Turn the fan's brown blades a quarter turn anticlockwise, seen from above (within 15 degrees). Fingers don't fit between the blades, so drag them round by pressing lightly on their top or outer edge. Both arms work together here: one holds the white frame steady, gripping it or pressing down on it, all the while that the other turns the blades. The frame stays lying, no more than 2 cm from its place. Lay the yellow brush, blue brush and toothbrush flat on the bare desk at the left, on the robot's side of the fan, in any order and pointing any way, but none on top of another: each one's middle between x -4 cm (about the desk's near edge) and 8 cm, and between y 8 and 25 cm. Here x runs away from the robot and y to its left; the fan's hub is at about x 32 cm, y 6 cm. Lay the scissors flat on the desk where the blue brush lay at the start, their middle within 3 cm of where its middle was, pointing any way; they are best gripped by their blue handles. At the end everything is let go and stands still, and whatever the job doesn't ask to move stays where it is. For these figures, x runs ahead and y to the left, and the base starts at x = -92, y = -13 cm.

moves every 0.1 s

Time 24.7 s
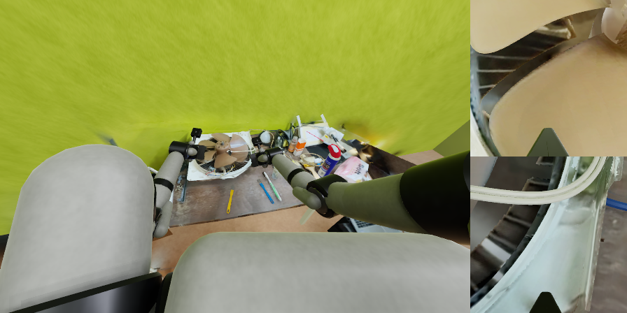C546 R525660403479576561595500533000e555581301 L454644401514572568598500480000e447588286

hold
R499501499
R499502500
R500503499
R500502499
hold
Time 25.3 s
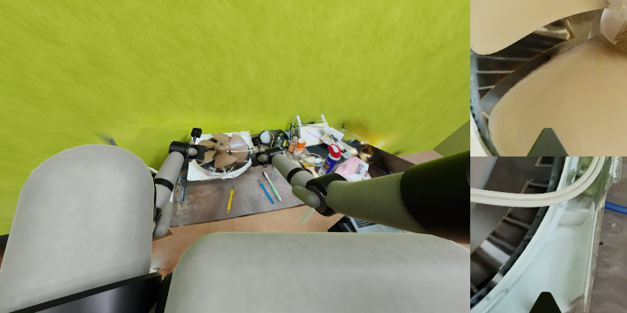C546 R525660403479576561595500533000e554581302 L454644401515572568598500480000e447588286

hold
hold
hold
L500502500
L500505499
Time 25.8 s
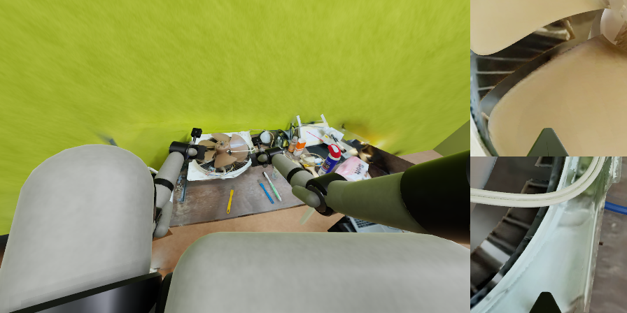C546 R525660403479576561595500533000e554580302 L454645401514571568598500480000e447588286

L500505499
L500505499
L500506499
L500505499
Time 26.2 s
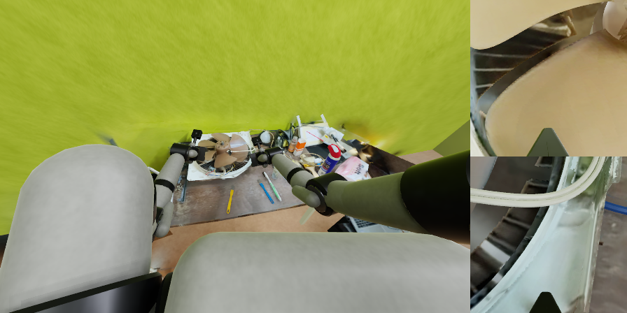C546 R525660403479576561595500533000e554580302 L454646401514571569598500480000e447588286

L500505499
L500506499
L500505499
L500504500
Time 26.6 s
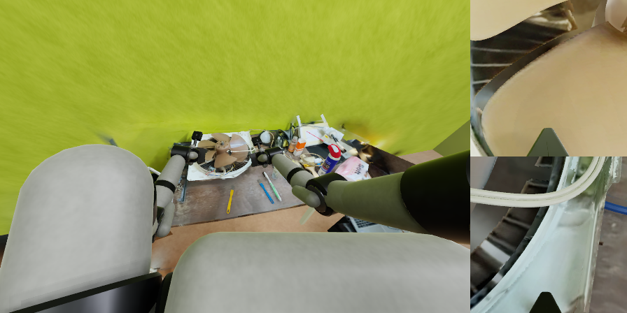C546 R525660403479576561595500533000e554580302 L454649401514571568598500480000e448589286

L500505500
L500506499
L500500500
L500500500500500500500
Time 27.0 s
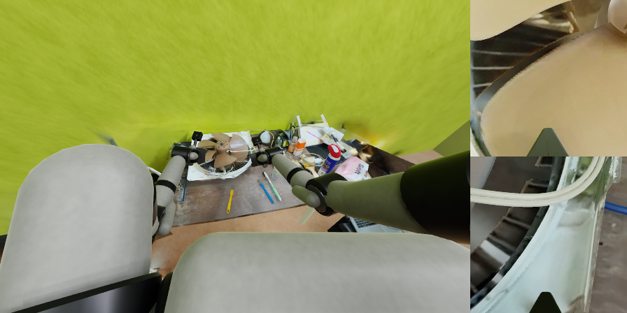C546 R525660403479576561595500533000e554580302 L454649402514571569598500479000e448588287

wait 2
R500502499 L500504499499500500500
R500503499 L499507498497500499500
R500503498 L501506495
R501503497 L503504492
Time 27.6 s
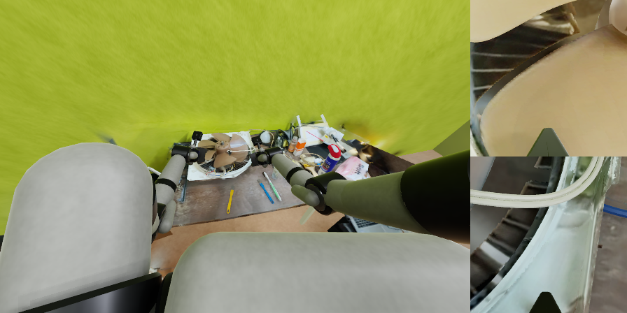C546 R525660404479576562595500533000e554580302 L454649402515571569598500479000e449588287

R500503497 L507504486
R499502498 L509505481
R499502498 L514505478
R500503497 L516505476
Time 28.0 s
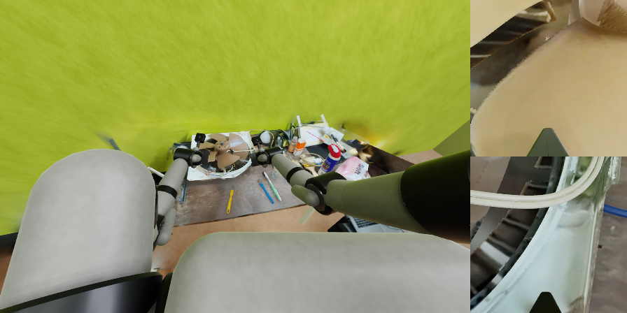C546 R525660404479576562595500533000e554580302 L459649397515571569598500479000e448592282

R500502497 L519505476
R500502497 L519506477
R500501498 L520506480
R500502498 L522506481
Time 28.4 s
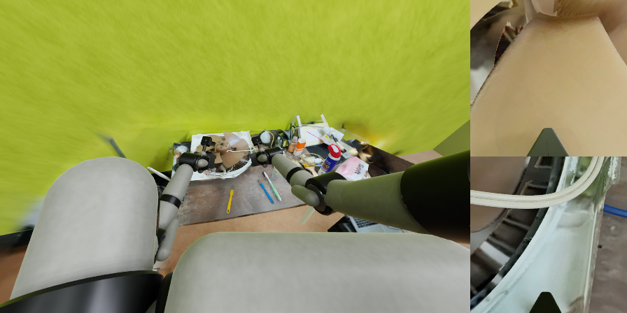C546 R525660404479576562595500533000e554580302 L466648392515571569598500479000e449596277

R500502498 L524505484
R499501498 L527506485
R499502498 L528507487
R500501498 L528507489e522510493
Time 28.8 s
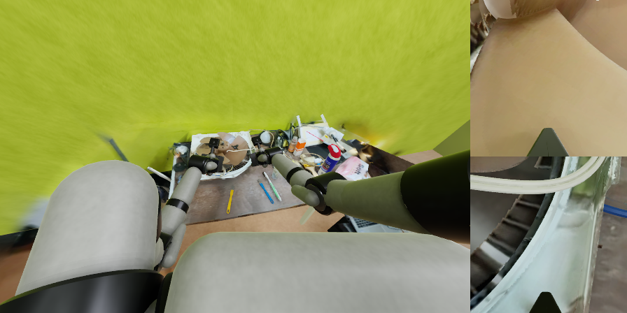C546 R525660404479576562595500533000e554580302 L477648388514571569598501479000e454599275

R500502498 L528507492e525510496
R500501498 L529508494
R499502498 L528508497
R499501498 L525509499
